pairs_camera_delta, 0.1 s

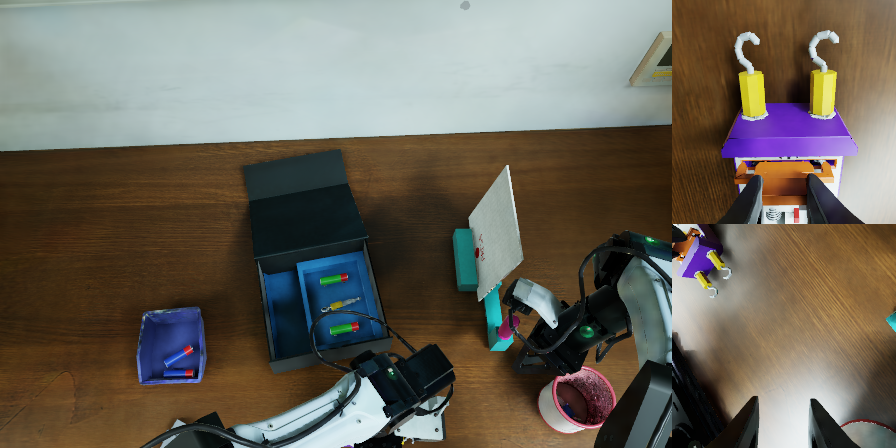R 275 201 810, -49 59 64, 57 -34 75, 24. L 57 307 847, 0 48 88, 1 88 -48, 19. Camera 941, -1 -47 -88

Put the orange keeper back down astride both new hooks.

R: position x=+0 y=+0 z=+0 rotation rx=+0.0 ry=+0.1 rz=-0.1 grip=+1 | L: position x=-1 y=+7 z=+10 rotation rx=-0.2 ry=-0.3 rz=+0.2 grip=-14
